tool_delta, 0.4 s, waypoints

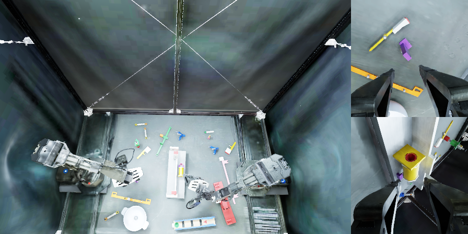R 91 1161 216, -60 58 55, -71 -70 -2, 30. L -206 1138 187, 2 99 13, 91 -7 40, 33. Camera 1244, 2 89 45, 100 -2 0

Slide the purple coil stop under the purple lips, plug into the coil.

R500500500500500500499 L504504500508493444499
